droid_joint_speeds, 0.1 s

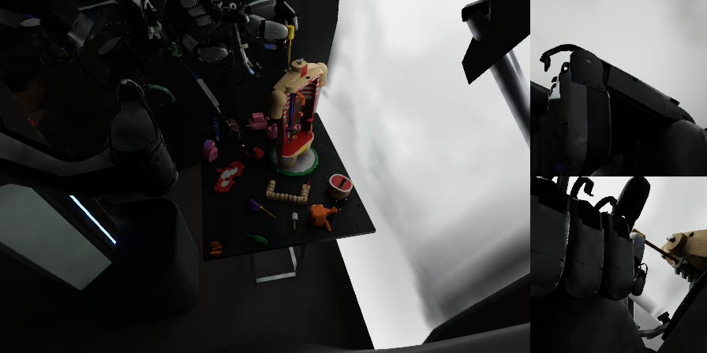R joints 5 -94 35 -111 -88 -61, 406 -46 431, 72 -49 -48, -69 -54 -48, 52, tips 50 118 76, 54 42 81, 28 80 14, 41 79 -2, 54 79 -14. L joints 0 -59 52 -74 -55 62, 542 45 392, 33 -79 52, 91 42 4, 10, tips 39 -90 71, 38 -53 74, 23 -73 15, 37 -72 0, 53 -72 -12. Camera 352 -564 630, 14 64 -76, 97 -23 -2

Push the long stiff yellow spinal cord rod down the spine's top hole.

[0.00, 0.00, 0.00, 0.00, 0.00, 0.00, 0.40, 0.000, 0.000, 0.000, 0.000, 0.000, 0.000, 0.000, 0.000, 0.000, 0.000, 0.000, 0.000, 0.000, 0.000, 0.000, -0.07, 0.00, 0.01, -0.06, 0.02, 0.09, 1.00, 0.000, 0.000, 0.000, 0.000, 0.000, 0.000, 0.000, 0.000, 0.000, 0.000, 0.000, 0.000, 0.000, 0.000, 0.000]
